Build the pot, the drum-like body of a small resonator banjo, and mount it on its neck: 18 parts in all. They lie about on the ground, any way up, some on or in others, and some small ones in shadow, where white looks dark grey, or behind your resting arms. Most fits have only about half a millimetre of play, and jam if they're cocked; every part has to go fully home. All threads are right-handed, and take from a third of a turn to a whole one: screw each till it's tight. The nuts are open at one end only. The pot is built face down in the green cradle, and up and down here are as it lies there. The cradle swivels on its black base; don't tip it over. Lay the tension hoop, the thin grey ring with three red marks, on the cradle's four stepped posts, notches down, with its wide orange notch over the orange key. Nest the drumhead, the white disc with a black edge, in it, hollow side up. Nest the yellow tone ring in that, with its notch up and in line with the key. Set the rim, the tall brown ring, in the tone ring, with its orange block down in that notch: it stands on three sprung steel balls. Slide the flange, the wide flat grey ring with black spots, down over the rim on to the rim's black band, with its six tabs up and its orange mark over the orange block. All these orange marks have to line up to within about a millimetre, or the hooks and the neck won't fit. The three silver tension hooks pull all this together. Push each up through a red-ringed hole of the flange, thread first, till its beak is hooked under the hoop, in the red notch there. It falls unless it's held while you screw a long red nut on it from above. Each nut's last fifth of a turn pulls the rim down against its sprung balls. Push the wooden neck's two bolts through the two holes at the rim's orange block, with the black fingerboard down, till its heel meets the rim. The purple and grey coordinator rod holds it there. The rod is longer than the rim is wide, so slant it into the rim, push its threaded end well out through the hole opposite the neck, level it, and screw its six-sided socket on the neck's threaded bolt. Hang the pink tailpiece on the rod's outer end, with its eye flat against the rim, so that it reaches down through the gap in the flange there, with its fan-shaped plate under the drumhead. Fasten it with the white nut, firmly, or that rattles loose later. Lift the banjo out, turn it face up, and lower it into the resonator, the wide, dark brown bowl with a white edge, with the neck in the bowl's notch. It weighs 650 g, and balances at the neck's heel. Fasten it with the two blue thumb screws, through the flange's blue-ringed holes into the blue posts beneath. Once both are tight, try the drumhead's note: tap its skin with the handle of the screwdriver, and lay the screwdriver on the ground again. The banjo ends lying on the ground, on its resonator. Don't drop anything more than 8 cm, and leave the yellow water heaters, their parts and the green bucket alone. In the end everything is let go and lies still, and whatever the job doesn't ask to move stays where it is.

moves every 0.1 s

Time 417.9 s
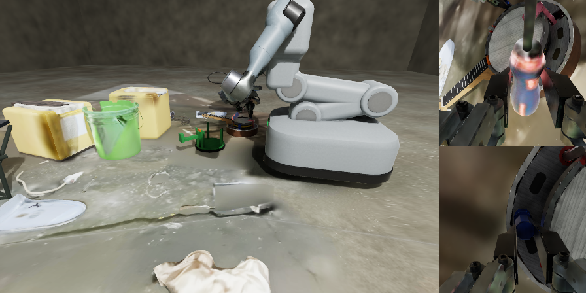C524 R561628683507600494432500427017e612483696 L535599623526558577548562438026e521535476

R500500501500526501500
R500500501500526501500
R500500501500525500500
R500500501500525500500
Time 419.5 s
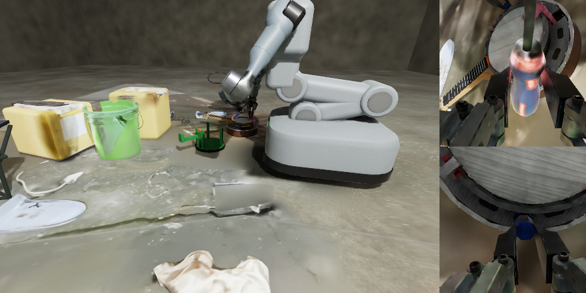C524 R561628683495600492423501564017e612476697 L535599623526558577548562438026e521535476

R501501500501525500500
R501502500501525500500
R501501500500525500500
R501501500500525500500
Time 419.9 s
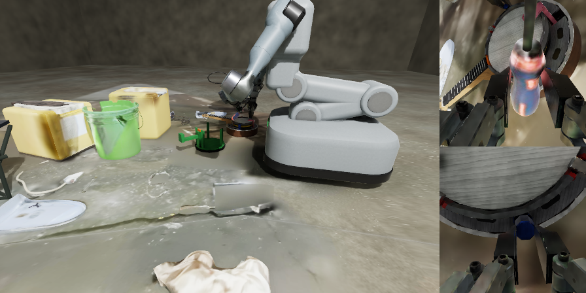C524 R561628683492600495452501588017e612475697 L535599623526558577548562438026e521535476

R501501500500525500500
R501501500501525500500
R501501500501524500500
R501501500500523500500
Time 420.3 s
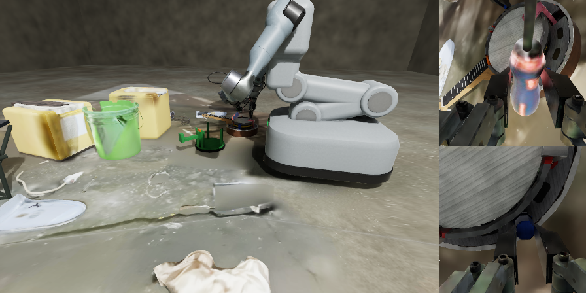C524 R561629683491600499487500599017e612476697 L535599623526558577548562438026e521535476

R502501500500512500500e506504498
Re505504498
hold
hold
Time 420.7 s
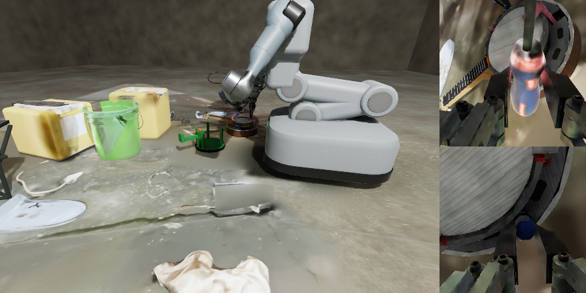C524 R561629683491600499493500600017e614476696 L535599623526558577548562438026e521535476

hold
hold
R501501500500500499514
R501501500500500499507
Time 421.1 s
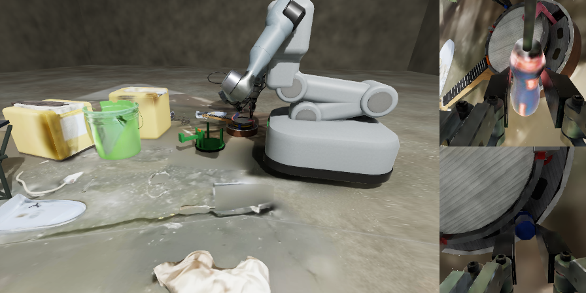C524 R561629683491600499493500600023e614477696 L535599623526558577548562438026e521535476

hold
hold
hold
hold
R499492500500497501500
